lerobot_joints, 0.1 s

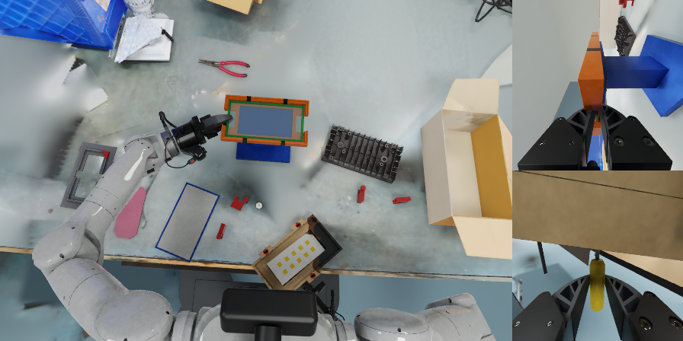R joints -78 -37 -28 -97 -2 -33 -67, 118 -76 -67, 73 65 -22, 68 -72 13, 22. L joints 49 -39 -28 -72 43 -40 28, 535 118 155, 48 -88 0, 0 0 -100, 11. Camera 99 18 1038, 31 2 -95, 5 -100 0
{"right_j1.pos": -77.9, "right_j2.pos": -36.9, "right_j3.pos": -27.9, "right_j4.pos": -97.3, "right_j5.pos": -1.7, "right_j6.pos": -32.5, "right_j7.pos": -66.9, "right_grip.pos": 24, "left_j1.pos": 49.1, "left_j2.pos": -38.8, "left_j3.pos": -27.6, "left_j4.pos": -72.4, "left_j5.pos": 43.0, "left_j6.pos": -39.7, "left_j7.pos": 27.8, "left_grip.pos": 13}

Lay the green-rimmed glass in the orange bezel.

{"right_j1.pos": -77.9, "right_j2.pos": -36.9, "right_j3.pos": -27.9, "right_j4.pos": -97.3, "right_j5.pos": -1.7, "right_j6.pos": -32.5, "right_j7.pos": -66.9, "right_grip.pos": 0, "left_j1.pos": 49.8, "left_j2.pos": -36.7, "left_j3.pos": -27.6, "left_j4.pos": -73.0, "left_j5.pos": 43.4, "left_j6.pos": -40.7, "left_j7.pos": 29.6, "left_grip.pos": 12}
